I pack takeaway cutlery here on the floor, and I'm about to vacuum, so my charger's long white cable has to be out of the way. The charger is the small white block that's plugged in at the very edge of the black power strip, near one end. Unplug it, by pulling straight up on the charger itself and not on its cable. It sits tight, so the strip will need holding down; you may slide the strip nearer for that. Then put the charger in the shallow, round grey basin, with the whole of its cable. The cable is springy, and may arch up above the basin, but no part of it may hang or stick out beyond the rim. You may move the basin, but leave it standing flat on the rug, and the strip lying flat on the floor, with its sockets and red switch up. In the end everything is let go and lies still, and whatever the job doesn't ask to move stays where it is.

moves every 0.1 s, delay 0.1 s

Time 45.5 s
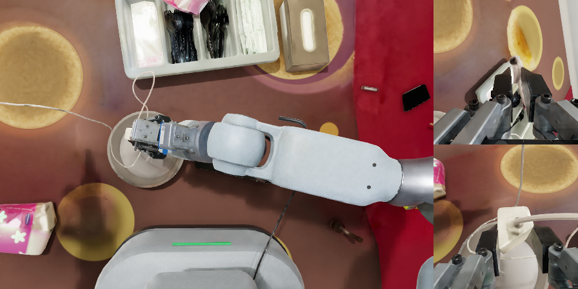C587 R460656260426566509515503599029e604595232 L399628278497560580529424559010e396596127

hold
R499499501
R499499501
hold
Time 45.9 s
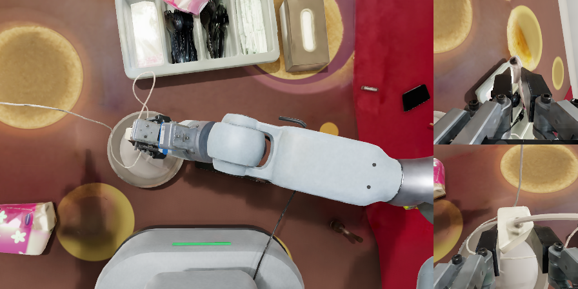C587 R460656260426566509515503599029e604595232 L399628278497560580529424559010e396596127

hold
hold
hold
R502503494501500502490 L497509495495505504491
R505506489502501504490 L495518490490510509491
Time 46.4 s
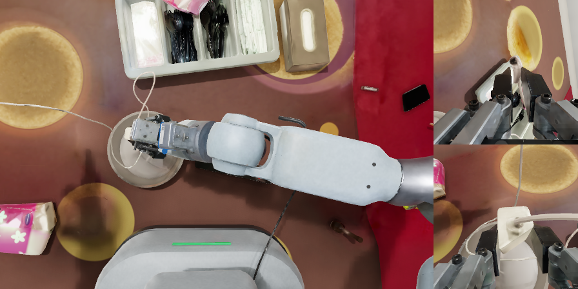C587 R459656260425565510515502599029e605595232 L399629277498561579530425559010e395594127

R511512480502502506490 L489529485486514515491
R512513475503502508490e520501478 L489535482484518518491
R514516471502503508490e520502474 L487539480483520519491
R514517470502503508490 L486540479483520519491
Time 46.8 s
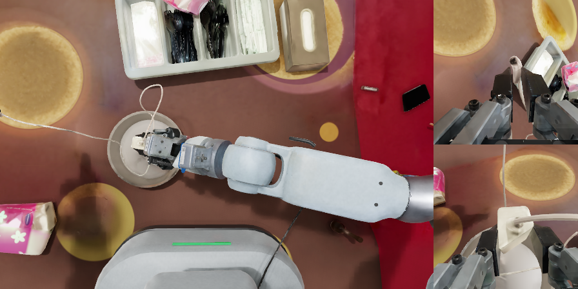C587 R463659254419557516518499598029e611596224 L397640272499575566559447561010e385585131

R514517470502502508490 L488542478483521518491
R514518471502501508490 L491542479483521517491
R513520476501497505490 L494541484486515513491e472463533
R513523479500494502490 L499539488490510509491e474466537
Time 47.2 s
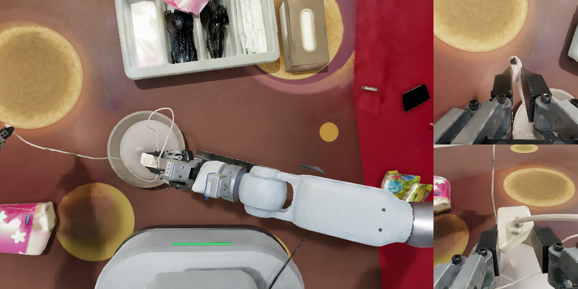C587 R467664244413545519520497598029e616597215 L393655265495587548585478548010e374573141

R509523488500487497490 L506537494495500504491
R507527491499480493490 L513535501499490499491
R504524503501476491490 L520532508502484495491
R504525505502474488490e475498535 L522531512505481494491
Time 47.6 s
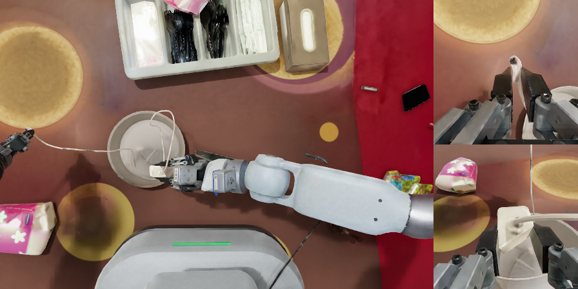C587 R470674236413549497496499600029e614596219 L396669265490589544582483554010e367567155

R504525507503473487490e469499537 L522531513506481493491e512549509
R503524508503474488490 L525531514507480492491e527571492
R503526509505474489490 L526529517508479491491
R504527506505473489490 L527528517508480491491
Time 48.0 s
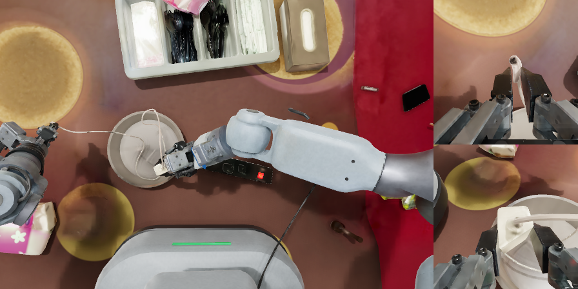C587 R472683236430563467457499590029e601595234 L405681271484586549561469573010e373585160

R505527506506473488490 L524528517508480491491
R505527507507474488490 L524529516508480490491
R505525506508475490490 L521528515509481491491
R505524505508476491490 L520527514509482492491
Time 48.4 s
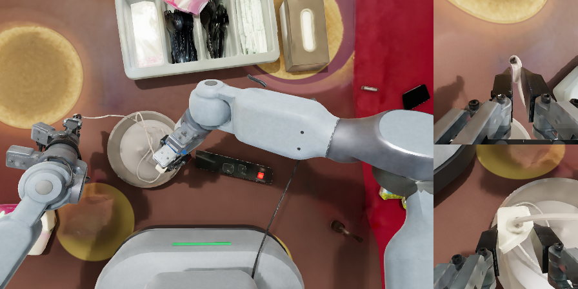C587 R473694237458576450425502566029e580593248 L414692278480581555532452582010e389608158

R504520504506481492490e461505506 L517524510507485494491
R503517504505485494490e470508500 L514519509506488495491e544529494
R501509501503493498490 L507511505504493498491e529517494
R500503500 L501505500
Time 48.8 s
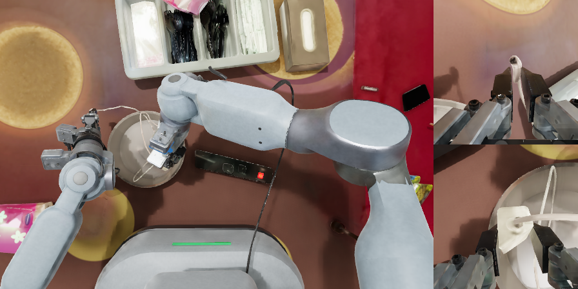C587 R474700239478583449411504545029e565593251 L421699282476577559511441580010e404620156

R502502500 L497501499
R502502500
R502502499
R502501499
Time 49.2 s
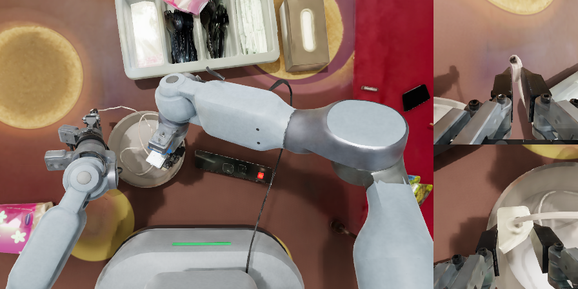C587 R474701239479583449410504544029e564593251 L421700282475576559510441580010e406621156

hold
hold
hold
hold
R495506498501503500490 L505505494498502496491
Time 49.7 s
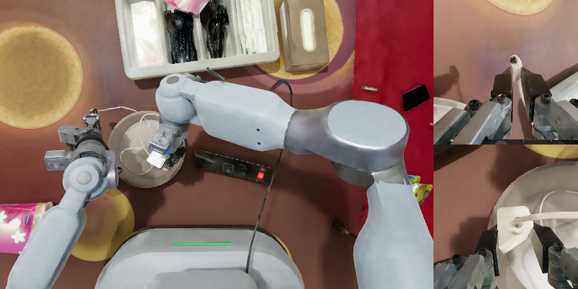C587 R474701239479583449410504544029e564594251 L421700282475576559510441580010e406621155

R490512496503506500490 L510509489496503492491
R485518492505509501490 L514512483494505489491
R483521490506511502490 L517513481493506486491
R482522487506513500490e507524481 L516516478491507487491e496494491
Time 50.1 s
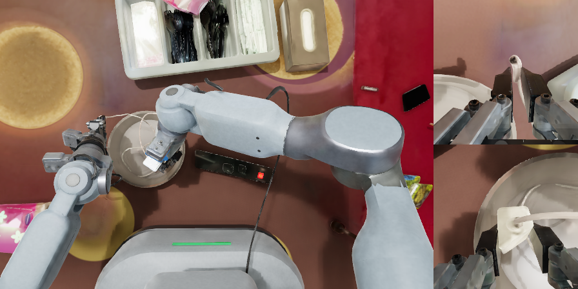C587 R470707238473586457416500554029e565597249 L427705276489583555507446584010e404619153

R480523486506515499490e504527478 L515517478490508489491e496496496
R475520485506518498490 L514521477489509494491
R478519486506519495490 L511522478488510498491
R478517486504518495490 L512522480487509499491
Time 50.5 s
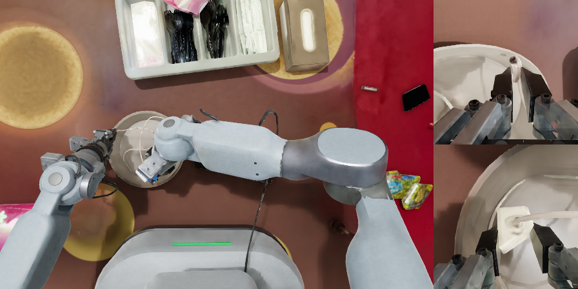C587 R463717235469592475432497573029e566607241 L433713266507591541512459590010e402617153

R479516487502518496490 L509521483488508501491
R485514495497515502490e498524474 L506520487489503499491
R489512499493512507490e507520475 L502519490489498498491
R498511509491510511490 L497516495491492497491
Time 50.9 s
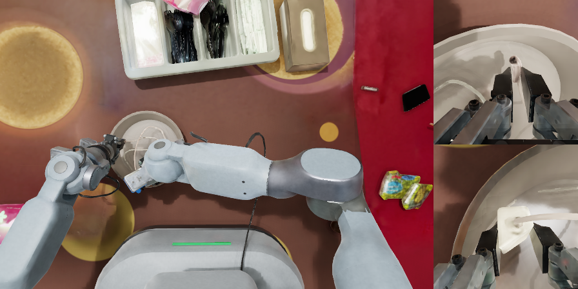C587 R455723231465592482450498586029e563615233 L436722259510597524519475595010e401619159

R499508511489506516490 L496514498493488496491
R503507514491505514490 L494511500494488497491
R505507513493504511490 L494508501495490497491
R502503506496502507490 L498503502498494498491
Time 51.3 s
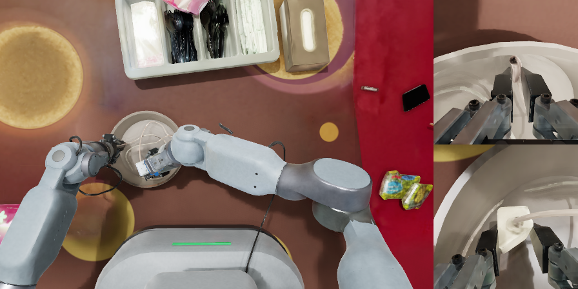C587 R454726234445580474456500590029e568619227 L435727257512598515504485599010e405622162

R503503504 L498501502
R499500501
R499499501
hold
